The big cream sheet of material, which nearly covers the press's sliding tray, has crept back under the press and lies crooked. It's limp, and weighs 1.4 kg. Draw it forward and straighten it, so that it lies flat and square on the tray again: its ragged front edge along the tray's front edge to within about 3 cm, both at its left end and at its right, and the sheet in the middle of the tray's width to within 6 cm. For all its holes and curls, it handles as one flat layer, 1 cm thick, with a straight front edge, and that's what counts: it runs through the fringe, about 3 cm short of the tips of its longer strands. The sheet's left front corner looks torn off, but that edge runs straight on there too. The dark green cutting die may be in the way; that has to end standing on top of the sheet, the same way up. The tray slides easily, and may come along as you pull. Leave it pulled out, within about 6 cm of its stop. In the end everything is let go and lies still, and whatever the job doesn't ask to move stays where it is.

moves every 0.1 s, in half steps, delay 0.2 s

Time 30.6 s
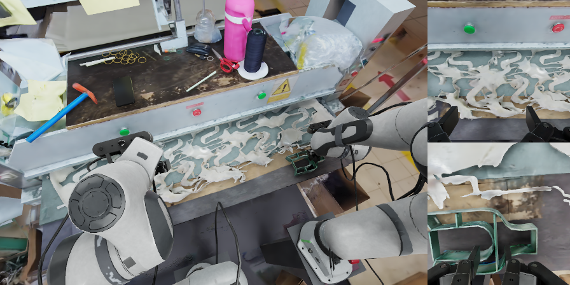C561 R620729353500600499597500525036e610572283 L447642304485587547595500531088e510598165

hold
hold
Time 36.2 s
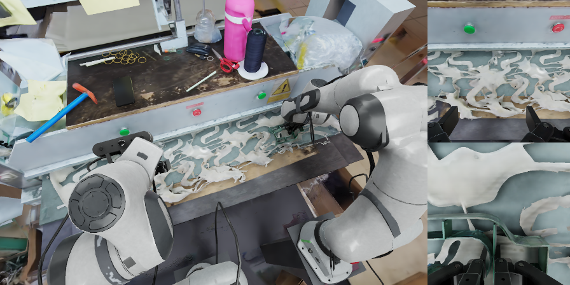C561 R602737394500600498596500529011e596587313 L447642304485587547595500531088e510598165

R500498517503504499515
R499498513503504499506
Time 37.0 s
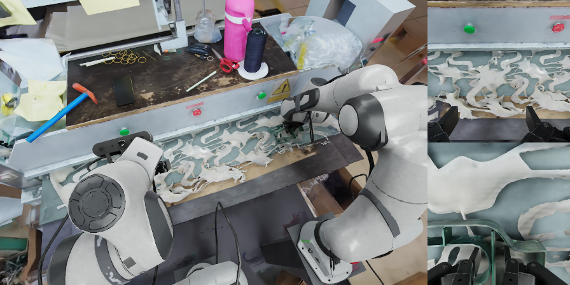C561 R602736397500600500596500527034e596588314 L447642304485587547595500531088e510598165

hold
hold
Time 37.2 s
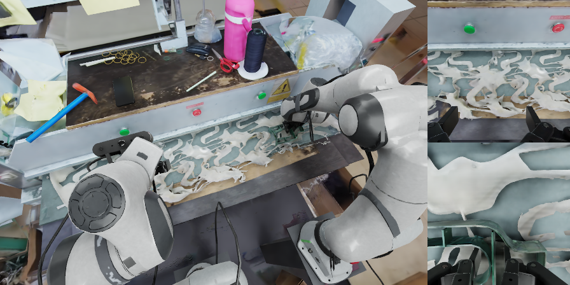C561 R602737397500600500596500527034e596588314 L447642304485587547595500531088e510598165

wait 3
R501474498 L474534490498484495495
R501448498 L448568478495466490495
R505424498 L423596471493452484492
R510404491 L412612468492444482500
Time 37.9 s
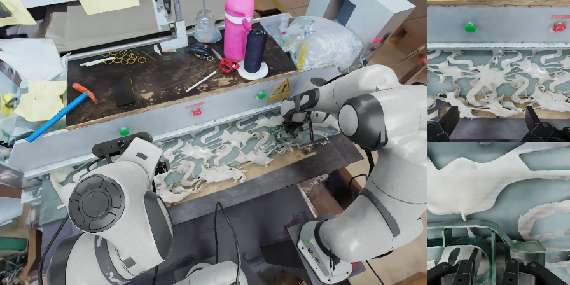C561 R602736397501600500596499527034e596588314 L446644304485587546594499534085e511598166

R526408488497516501500 L408616467492442482491
R538422480497532501500 L409616469492442482495
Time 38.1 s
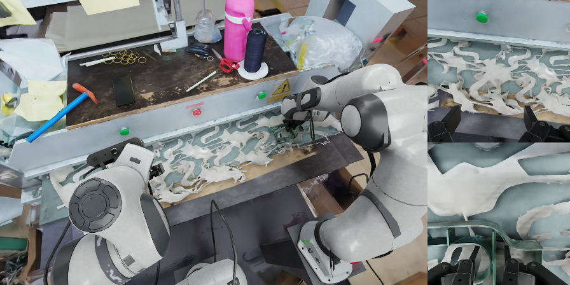C561 R602732398501600501596499528034e596586312 L441651301483589543589496545081e514596170

R553450473496548500500 L409614469492442482491
R562474466496558500500 L408614471490442481495
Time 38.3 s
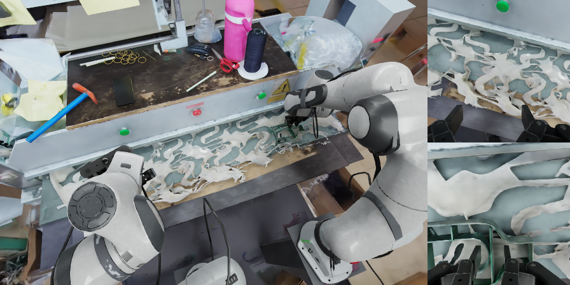C561 R603726399500600502597499523034e598584309 L434660298481590538582493557076e516592175

R567490464496564500500 L408614471490442481492
R568496462495566502500 L406616470490442481500
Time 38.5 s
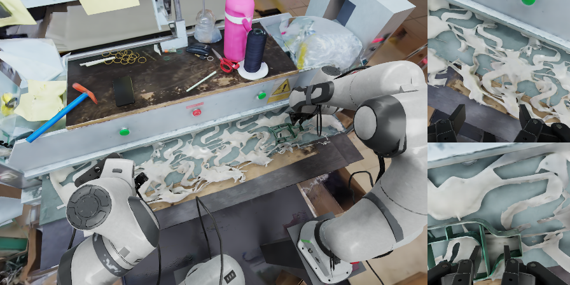C561 R608723400500600502599499511034e599582307 L428668295480592534572490569071e516586182

R567494466497566503505 L406618472490442481492
R565494469497568503505 L404616472490442481500
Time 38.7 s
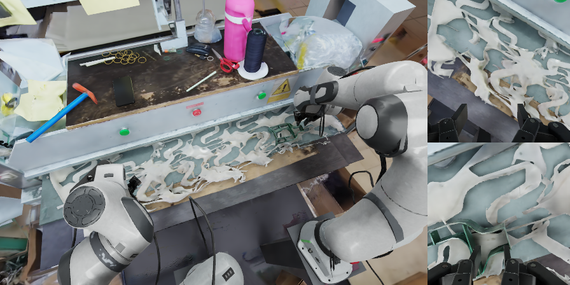C561 R614723398502600502600498494034e600582306 L422676292480594529561489578067e513581190

R564494473498570506507 L400614475490442481492
R562496472498570506500 L400614477491440479500
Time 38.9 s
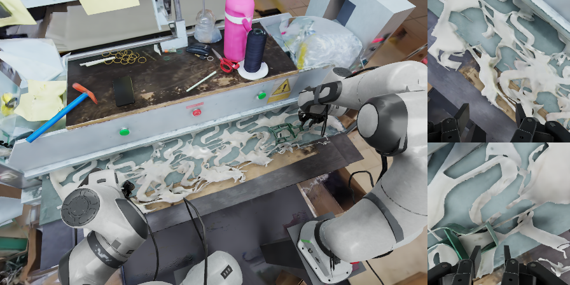C561 R619723397502600501597498478036e601582306 L416685289480595524548488587062e508576199

R561500474498570506500 L397616478489440479492
R559504474498570506500 L396618480491440479500
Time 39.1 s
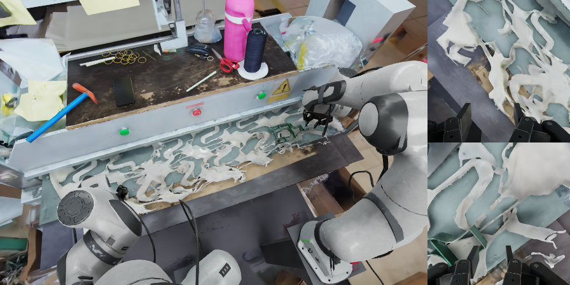C561 R624723396503600501594498465039e602582306 L412691287481596521538488592060e503573206

R554506476498570506500 L396618481491440479491
R551510479498570506500 L396620481491438479495
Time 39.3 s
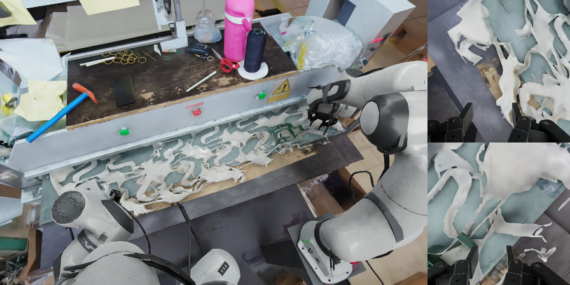C561 R630722395502600501584499445041e603582306 L404701283484598514520489597053e491570218

R555516480498562506500 L399616483490440481494
R563522481499554504500 L401610484492442482500
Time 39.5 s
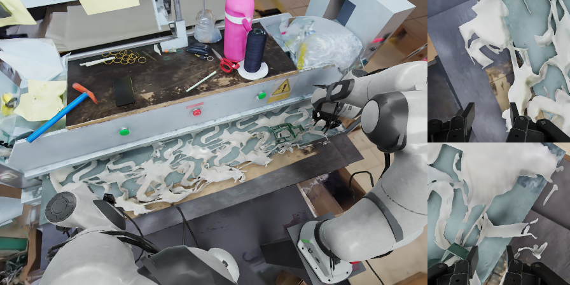C561 R635723394502600501572499431041e603582307 L398709280488599510505491599048e481570226

R568538483499550504500 L405600485492442482500
R571552489499550502500 L409592486492440482500
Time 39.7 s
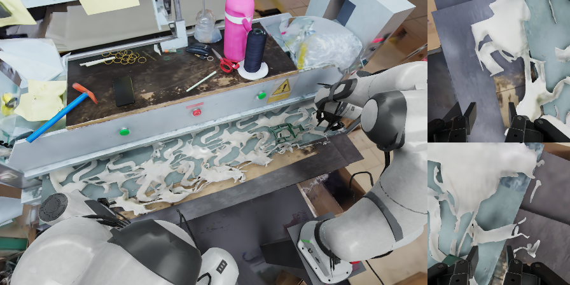C561 R639724393501600501561500421041e604582308 L391717278492600505490494599045e471572233

R549544495499536502500 L434564494494456487500
R528530500499520502500 L459536501495474490500
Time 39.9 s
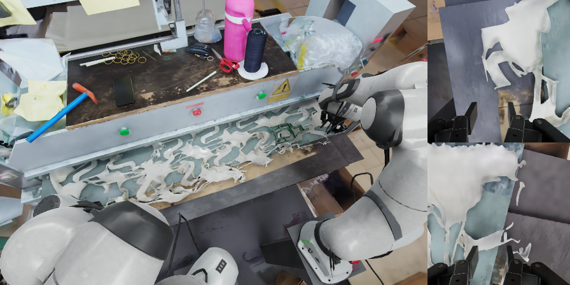C561 R644726391501600500550500414041e605584309 L385725276495600503476496597044e462575239

R509514505499510502500 L480514507498486493500
R499502508 L492498510500492496500
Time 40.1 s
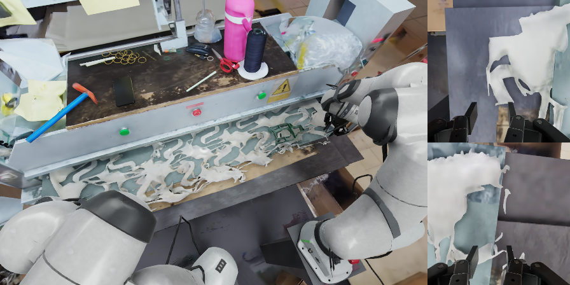C561 R649730390501600500542499409041e606585312 L380730275498600500466499594044e455579243

R497498507 L497492507501494496500
R496498505 L500492506501494496500
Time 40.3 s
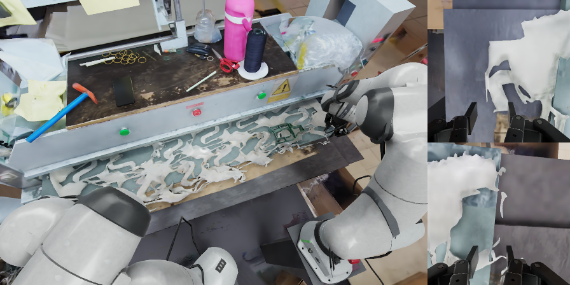C561 R650731390501600499541499409041e605587313 L379732275499600500463500593044e453580245

R496500500 L500494504
R496502499 L501496503
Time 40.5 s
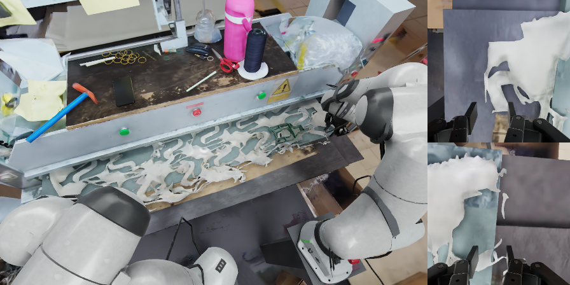C561 R650731391501600500540499408041e605587314 L379732275499600500462500593044e453580245

R497502497
hold
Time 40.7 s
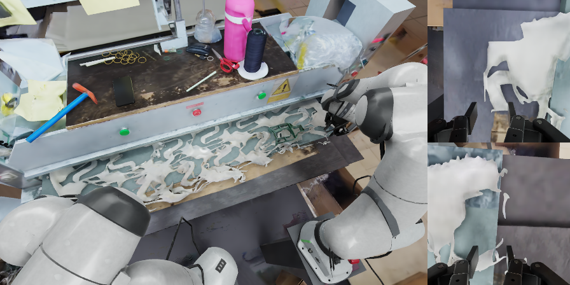C561 R649731391501600500539500408041e605587314 L378731275500600500461500592044e453580245

hold
hold
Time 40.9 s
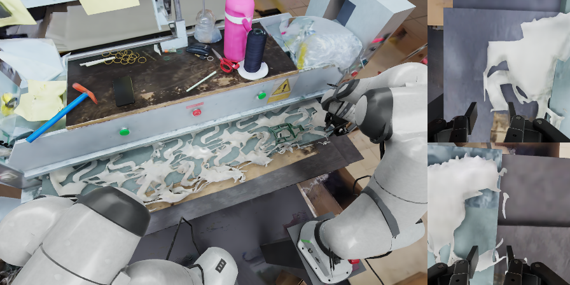C561 R649731391500600500539500408041e605587314 L378731276500600500461500592044e453580245

hold
hold
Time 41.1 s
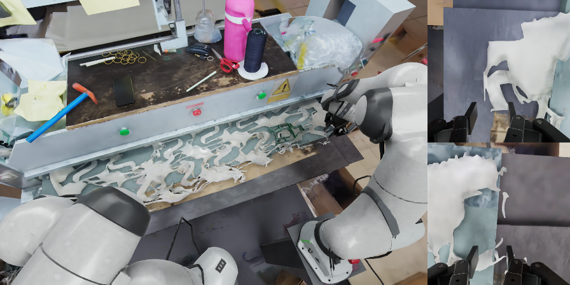C561 R649731391500600500539500408041e605587314 L378731276500600500461500592044e453580245

hold
hold
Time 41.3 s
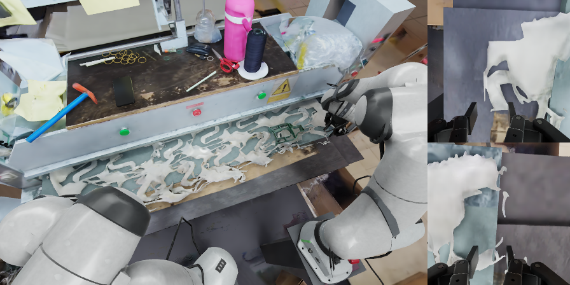C561 R649731391500600500539500408041e605587314 L378731276500600500461500592044e453580245

hold
hold
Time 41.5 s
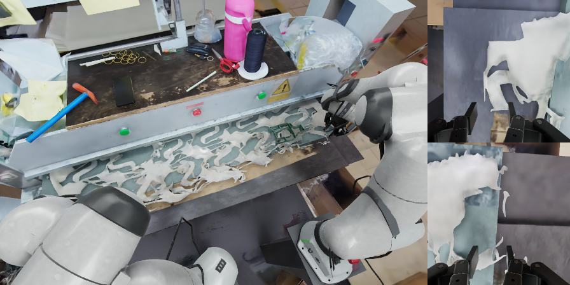C561 R649731391500600500539500408041e605587314 L378731276500600500461500592044e453580245

R499512497 L501508503
R497524497 L499518502
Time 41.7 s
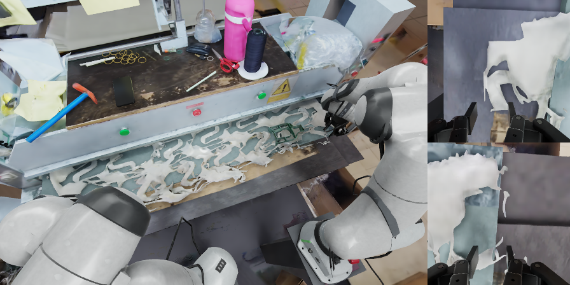C561 R649731391500600500539500408041e605587314 L378731276500600500461500592044e453580245

R497534497 L499526502
R496540499 L499536502
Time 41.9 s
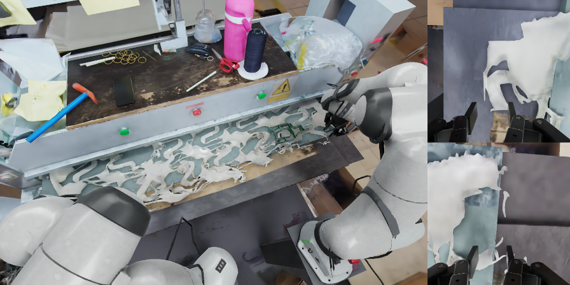C561 R649731390500600500539500408041e605587314 L379731276501600500461500592044e453581245

R499538504 L497542503
R501536509 L492544503
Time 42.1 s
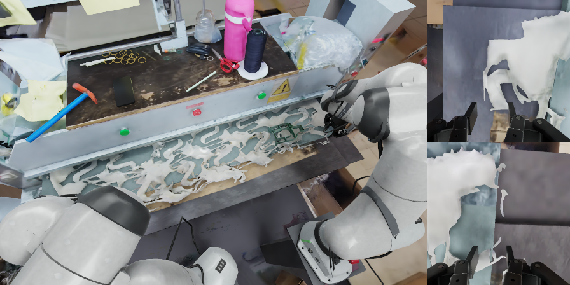C561 R649733389499600498539499408041e605588315 L379732276501600500460500592044e452581246

R503530510 L489544506
R505528510 L486542508500504504500
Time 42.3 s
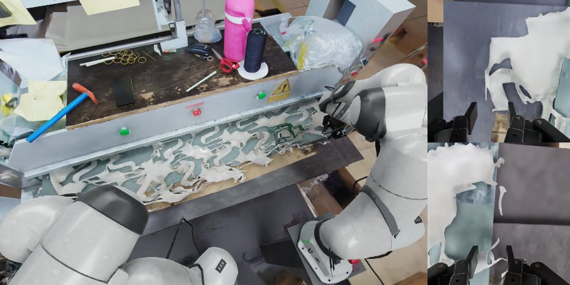C561 R648736389499600498539498408041e604589317 L380734275502600500460501591044e451582246

R506524511 L486538509502506505500
R506520511 L486536509502506505500
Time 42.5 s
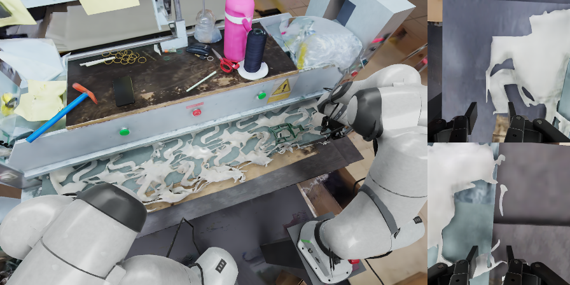C561 R648737389499600497539498408041e604590318 L380736275502600499459501591044e450582247

R506516511 L486532509502506505500
R505516510 L486530509502506505500
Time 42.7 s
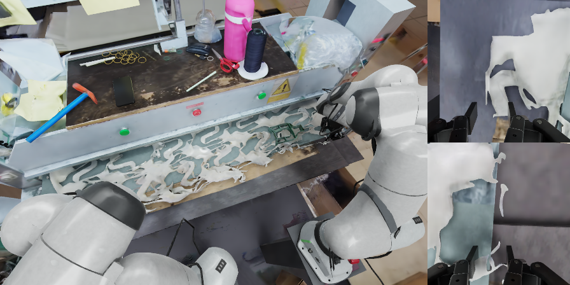C561 R648739389500600497540498408041e604591319 L380738275502600499459502591044e449583248

R505514510504500500460 L486528509502506505460
R505514510505500498460 L486526509503506503460
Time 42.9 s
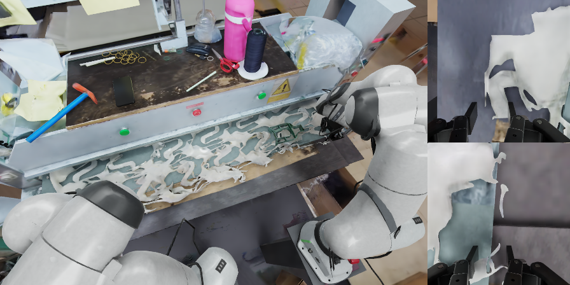C561 R648740389499600497540498408041e604592319 L380739275502600499459502591044e448584249

R505514508505500498461 L487526506503504503460
R508516501503500499470 L492528499501504503469
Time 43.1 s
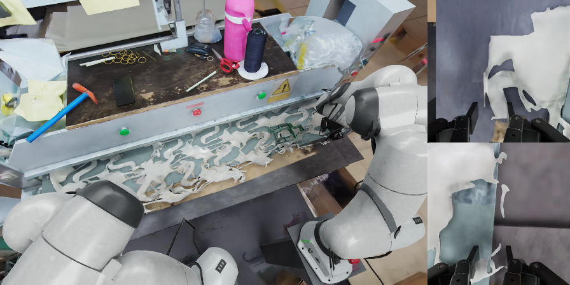C561 R648740389499600498540498408039e604592319 L380739275501600499459501591041e448584249

R510518497501502498479 L494528493499504502480
R508514497503502499488e510506508 L496530494499506502489
